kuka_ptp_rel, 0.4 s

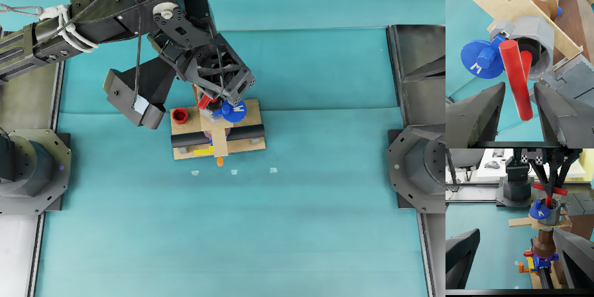R joints -10 -65 44 18 31 -16, 1 -230 403, 0 99 -14, 100 0 -1, 60. L joints 10 14 -32 -1 97 139, 74 20 308, 1 -18 -98, 65 75 -13, 23. Camera -158 -3 784, 26 2 -96, 0 -100 -2

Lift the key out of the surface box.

R: GRIP(59.6)
L: PTP_REL {A1 -0.07, A2 -0.04, A3 0.06, A4 0.23, A5 -0.08, A6 0.30}
L: GRIP(24.2)
